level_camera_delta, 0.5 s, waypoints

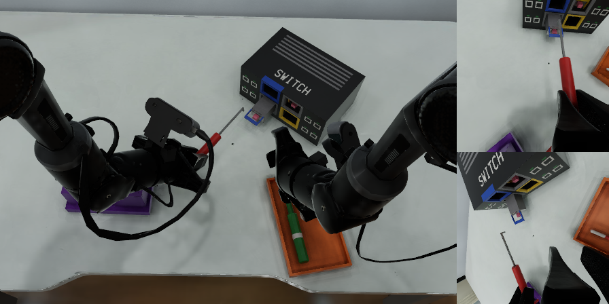R 89 620 311, -21 78 59, 35 62 -70, 33. L -47 627 330, 52 70 50, 77 -13 -63, 14. Camera 707, 1 88 48, 100 -1 0

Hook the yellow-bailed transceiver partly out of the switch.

R446431508532468509501 L503437496476503464486
